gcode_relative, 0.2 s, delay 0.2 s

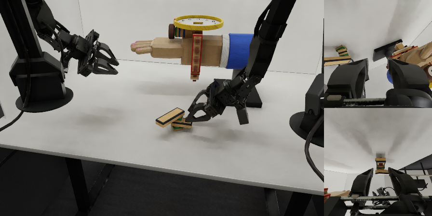R 208 -28 65, 3 70 -71, -100 4 0, 46. L 244 224 178, 45 -63 -64, 88 18 44, 29. Camera -451 -73 476, 84 17 -52, 20 -98 0

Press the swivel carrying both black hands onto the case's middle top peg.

T1 G91 G1 X-1.1 Y7.7 Z-10.3 A0.0 B0.0 C0.0 S46.0
T2 G91 G1 X0.0 Y0.0 Z0.0 A0.0 B0.0 C0.0 S30.3
